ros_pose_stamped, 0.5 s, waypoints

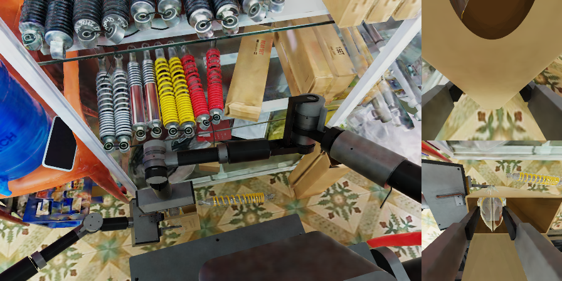R 321 112 334, 0 1 -100, -5 -100 -1, 30. L 318 116 183, -4 -88 -48, -100 5 0, 52. Camera 93 44 1210, 44 -11 -89, -24 -97 0
right_pose: {position: {x: 0.3211, y: 0.1123, z: 0.3342}, orientation: {x: -1.000, y: 0.027, z: 0.001, w: 0.003}}
right_gripper: {position: 0.0305}
left_pose: {position: {x: 0.3184, y: 0.1157, z: 0.1829}, orientation: {x: 0.591, y: -0.623, z: 0.354, w: 0.371}}
left_gripper: {position: 0.0519}

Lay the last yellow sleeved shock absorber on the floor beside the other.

right_pose: {position: {x: 0.3210, y: 0.1116, z: 0.3217}, orientation: {x: -1.000, y: 0.026, z: -0.002, w: 0.001}}
right_gripper: {position: 0.0298}
left_pose: {position: {x: 0.3184, y: 0.1157, z: 0.1829}, orientation: {x: 0.590, y: -0.623, z: 0.355, w: 0.370}}
left_gripper: {position: 0.0416}
